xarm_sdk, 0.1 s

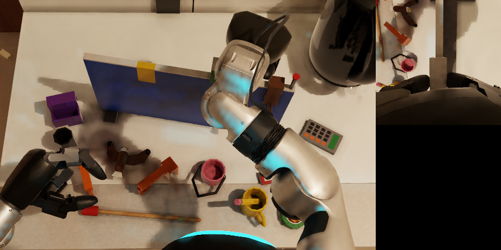R 399 -17 233, 0 27 -96, 100 -7 -2, 20, tips -30 70 125, -26 98 121, -56 44 54. L 200 169 185, 0 -89 -46, 90 -21 39, 27, tips 7 68 130, 3 101 134, 43 41 59. Camera 16 30 871, 40 2 -92, 10 -100 2
right.set_servo_cartesian([398.7, -17.2, 233.1, -178.9, -15.8, 85.9])
right.set_gripper_position(179)
right.move_thumb(-29.6, 70.5, 125.4)
right.move_index(-26.1, 98.0, 121.4)
right.move_middle(-56.1, 44.3, 53.8)
left.set_servo_cartesian([200.5, 169.0, 184.9, 139.4, 52.7, 42.8])
left.set_gripper_position(231)
left.move_thumb(6.9, 68.5, 130.5)
left.move_index(3.3, 101.5, 133.8)
left.move_middle(43.0, 41.0, 58.7)

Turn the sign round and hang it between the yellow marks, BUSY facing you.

right.set_servo_cartesian([398.8, -18.3, 242.5, -179.2, -15.8, 85.9])
right.set_gripper_position(63)
right.move_index(-26.2, 98.1, 121.5)
left.set_servo_cartesian([200.5, 169.0, 184.7, 139.4, 52.6, 42.9])
left.set_gripper_position(287)
left.move_thumb(6.9, 69.0, 130.4)
left.move_index(3.3, 101.2, 133.7)
